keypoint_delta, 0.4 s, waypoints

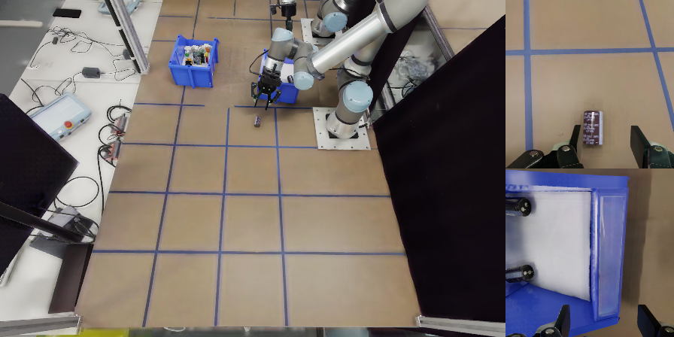R 224 903 1251, 12 88 -46, 12 44 89, 64. L 67 920 807, -24 86 -44, -97 -20 13, 48. Camera 1031, 3 88 46, 100 -3 0

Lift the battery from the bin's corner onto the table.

done
